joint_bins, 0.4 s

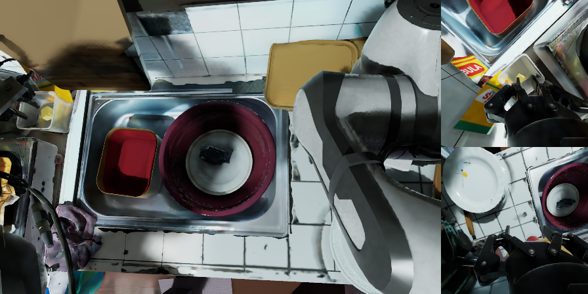R joints 18 9 -18 -121 6 121 15, 530 -287 282, -13 4 -99, 33 94 0, 89. L joints -32 49 61 -97 -46 116 -5, 637 500 228, 0 2 -100, -72 69 1, 38. Camera 358 -130 916, 24 15 -96, 2 -99 -14

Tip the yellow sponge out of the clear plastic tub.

128 128 128 128 128 128 128 255 130 139 122 127 117 137 133 109
